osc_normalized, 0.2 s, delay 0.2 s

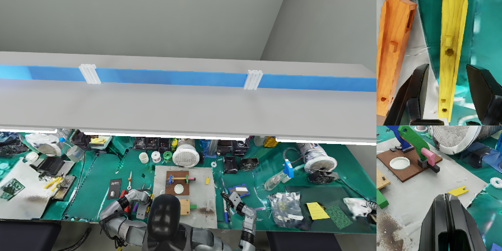R 229 -266 162, 61 71 -36, 77 -63 5, 0. L 171 183 15, 0 -1 -100, 10 100 -1, 38. Camera -48 -66 1090, 64 3 -76, 7 -100 2

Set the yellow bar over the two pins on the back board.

[0.002, 0.003, 0.002, 0.003, -0.005, 0.009, 1.00, 0.000, 0.000, 0.000, 0.005, 0.003, 0.006, 1.00]
